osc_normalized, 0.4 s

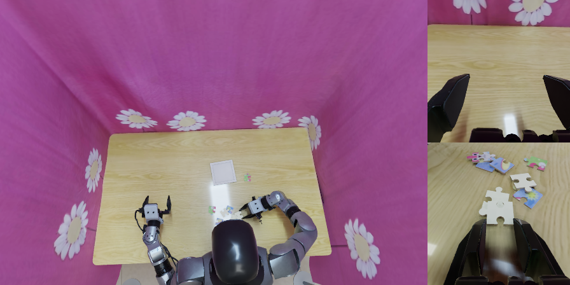R 187 -75 9, -24 82 -52, 96 28 0, 28. L 271 278 99, 94 -9 -31, -9 -100 2, 82. Camera 53 55 1151, 39 -3 -92, -9 -100 -1

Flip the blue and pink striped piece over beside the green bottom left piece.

[0.000, -0.001, 0.062, -0.021, -0.006, 0.005, 0.60, 0.000, 0.000, 0.000, 0.000, 0.000, 0.000, -1.00]
